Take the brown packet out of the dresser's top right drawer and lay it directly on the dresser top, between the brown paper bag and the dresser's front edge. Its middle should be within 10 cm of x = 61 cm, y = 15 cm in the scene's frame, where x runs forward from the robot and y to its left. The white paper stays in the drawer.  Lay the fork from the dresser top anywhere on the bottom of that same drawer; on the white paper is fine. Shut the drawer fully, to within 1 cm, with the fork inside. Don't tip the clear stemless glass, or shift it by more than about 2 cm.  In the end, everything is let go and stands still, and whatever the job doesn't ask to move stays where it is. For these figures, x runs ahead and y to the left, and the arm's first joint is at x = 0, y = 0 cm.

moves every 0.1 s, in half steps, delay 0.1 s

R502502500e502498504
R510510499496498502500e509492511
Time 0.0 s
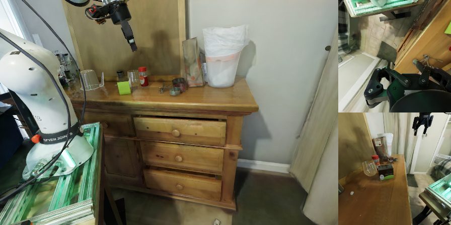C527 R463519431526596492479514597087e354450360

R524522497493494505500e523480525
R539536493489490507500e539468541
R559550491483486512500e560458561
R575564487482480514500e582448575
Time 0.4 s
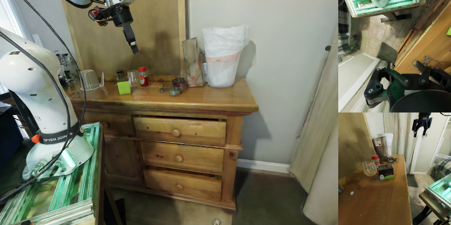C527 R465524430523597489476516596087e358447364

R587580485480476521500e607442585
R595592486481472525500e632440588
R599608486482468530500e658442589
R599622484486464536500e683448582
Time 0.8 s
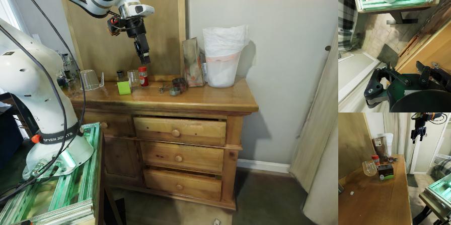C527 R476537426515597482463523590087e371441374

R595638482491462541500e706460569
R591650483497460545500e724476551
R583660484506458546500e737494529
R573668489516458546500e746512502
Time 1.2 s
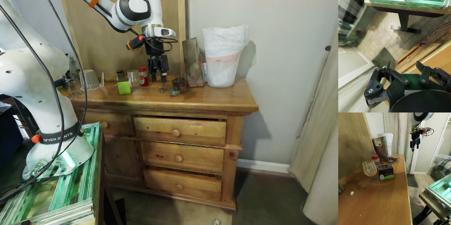C527 R487558420499598478444517581087e397437382

R562674492526458547500e747534477
R552676498534458544500e740556454
R543672505541460541500e731576431
R537664520551464536500e716596403
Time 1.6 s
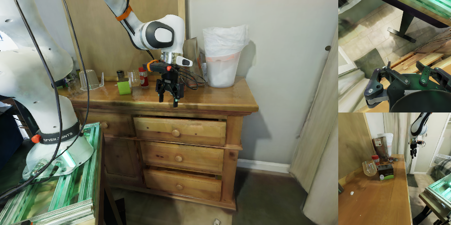C527 R492583417480597488427493569087e427441378

R532650532558468529500e695612383
R531636542563472522500e669626370
R530620551566478516500e642636363
R533604556568482510500e616642361
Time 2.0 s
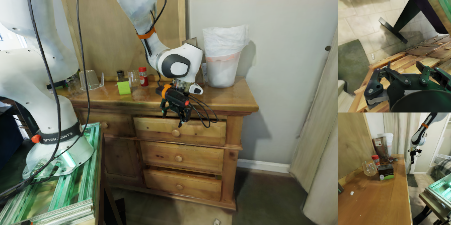C527 R493604419466594510422466552087e451455364

R538586560567486502500e592644362
R542570561564490496500e568644369
R546554559560494493500e548638379
R549540554555498489500e531628391
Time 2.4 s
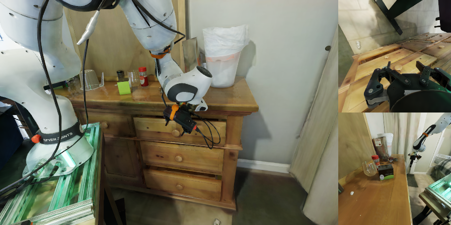C527 R496615425463586535420452535087e463472346

R548528548549500488500e519616407
R547520540541502487500e509600422
R540512531531502488500e505580441
R533506522521500489500e501556460
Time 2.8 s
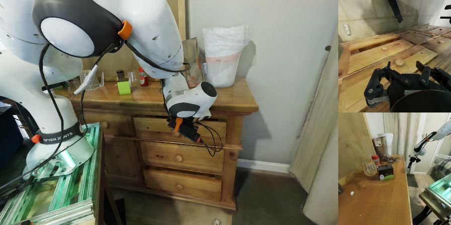C527 R501619430467578552418448526087e466486335

R526502515513500492500e501534478
R521500509507498493500
R517500504503498494500
R514498502503498494500
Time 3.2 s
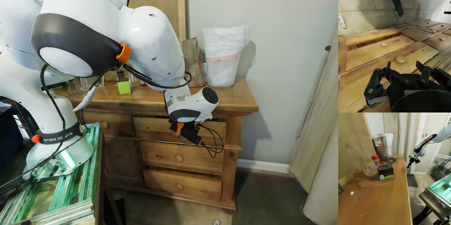C527 R502620432468576556418448523087e466491331

R514500500501498494500
R514500498501498494500
R512500499
R506502499
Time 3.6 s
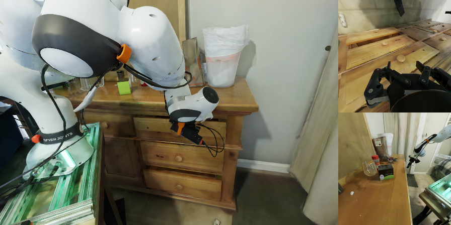C527 R503620432469576557417449523087e466491331

hold
hold
hold
hold
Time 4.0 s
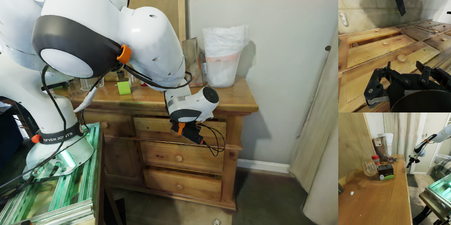C527 R504620433469576557416450522087e466492331

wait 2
R492516515500500500494
R484530532500500500494
R474552554500500500488
R466568567498500502493
R468570564498500502492
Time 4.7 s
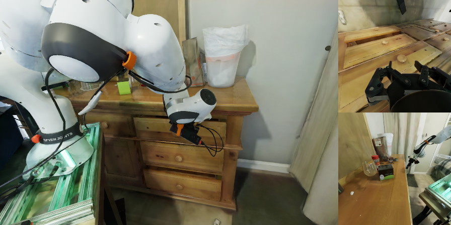C527 R501624438470576558416450521073e469495334

R475566556
R487552538496504502500
R495540523494504503500
R501524510494504503500
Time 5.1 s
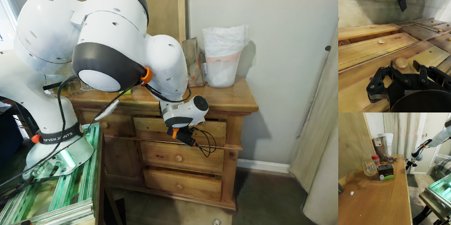C527 R497632446469575558416450520071e473501339

R504514501494504503500
R504508500494504503460
R502506498494504503460
R500506498494504503460
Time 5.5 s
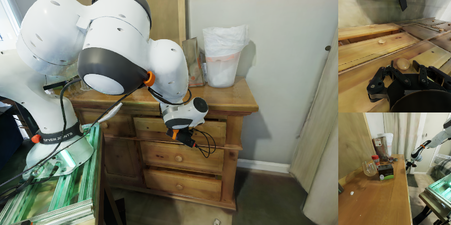C527 R497633446469575558416450520059e474503340

R500506498494504503460
R500506498494502501460
R496504500496502502460
R496504500496502502460
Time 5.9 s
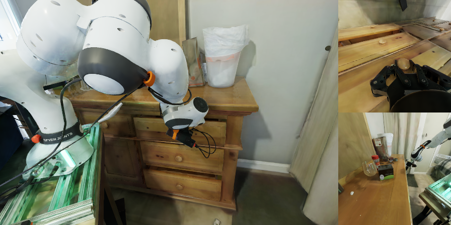C527 R498633446469576558416450521046e474503340

R496504500496502502460
R496504500
R496504500
R496504500
R496504500
R488504469
R480504440
R469504395
R458504352
R447504319
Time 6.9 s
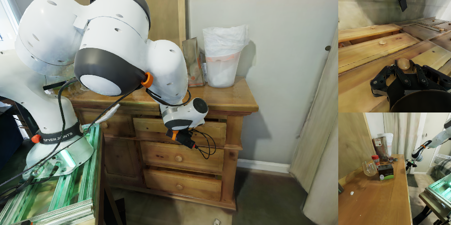C527 R496633441470575559416450521046e471502335

R443504299
R443504298494498501490
R443504303492496501490
R451504333492496501490
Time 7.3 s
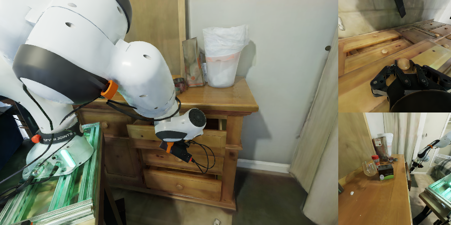C527 R491633419471574560417449522046e461499322

R458504360492494501490
R465504383492494501490
R469504399492494501490
R472504405492494501490
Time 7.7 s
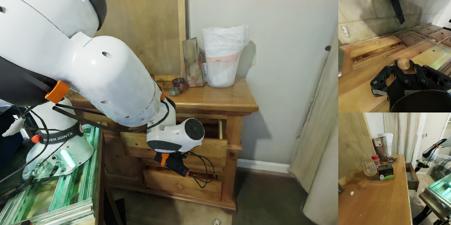C527 R487633406471575560417449523046e453495314

R472504405492494501490
R480504438494494501490
R491504473494494501490
R492504483494494501490
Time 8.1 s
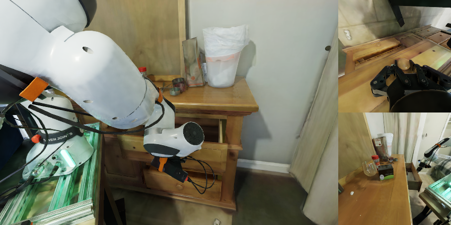C527 R486633401471575559417449523046e451494313

R492504483494494501490
R492504483494494501490
R492504483496494500490
R492504483496496500490
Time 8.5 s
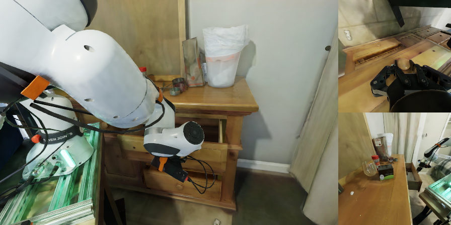C527 R486633401470575559417449523046e451494313

R492504483496496500490
R492504483
R492504483
R492504483
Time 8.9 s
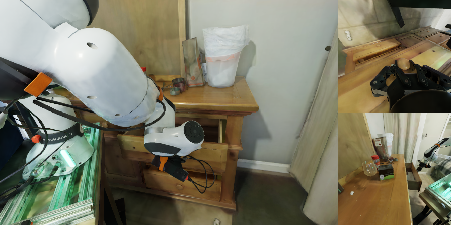C527 R486633401470576558417449523046e452493313

R492504483
R492504483
R492504483
R492504483
R497502488498496500514
R499500494498496500508
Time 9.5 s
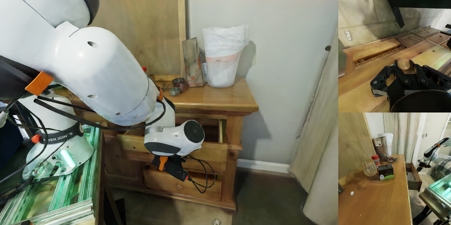C527 R486633401470576558417449523046e452493314

R499500492498496500524
R499498494500498500519
R508468483502498500515
R516444470504498500509
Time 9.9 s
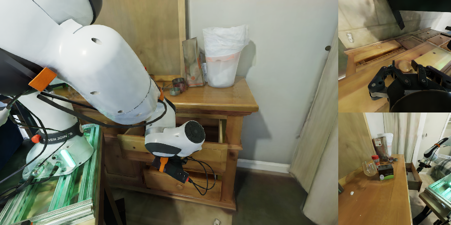C527 R486635398469577556417450524069e452491315

R530406462491510507500
R539376461477522513500
R543356473461540523500
R536348485446548533500
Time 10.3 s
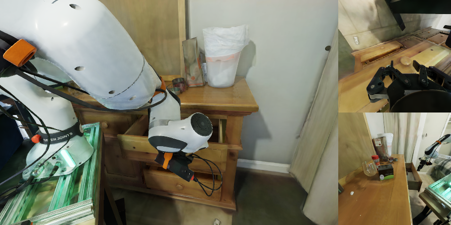C527 R494624392472581552421450535070e449481319

R526362511437558532500
R522384530435564528500
R515418559439572516500
R512446577442578505500
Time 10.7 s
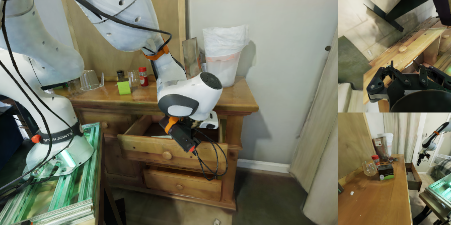C527 R502607395474590534443457570070e448462337

R513470591447584492500
R514486597448586488500
R509506586454586488500
R503510554469564490500
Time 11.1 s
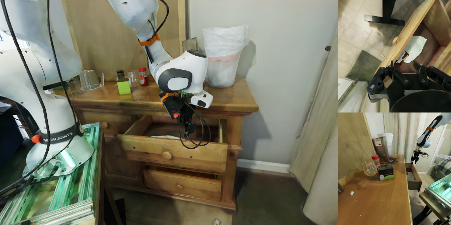C527 R507603411488598516476482595070e449453359

R502528546472564489500
R499568528479572491500
R497608523481580492500
R492626535490562497500
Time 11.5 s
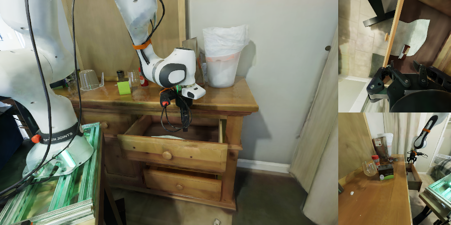C527 R509607417501600503508496600070e451453376

R492636547496542502500
R493636537500524504500
R493636523501516506500
R491626505501510506500
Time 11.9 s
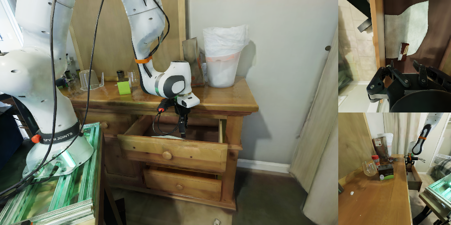C527 R509622424503600501522498597070e459462387

R485618496501508506500
R485590494501506506500
R481564494503506506500
R481544496503506506500
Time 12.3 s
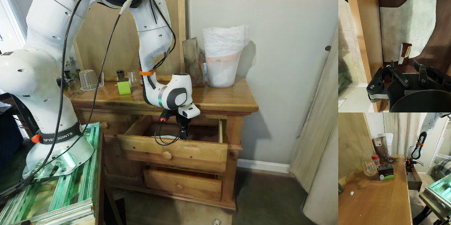C527 R510632424503600501523498597070e464470391

R479532497501506506500
R479528497501506506500
R477528495501506508500
R477526495501506506500
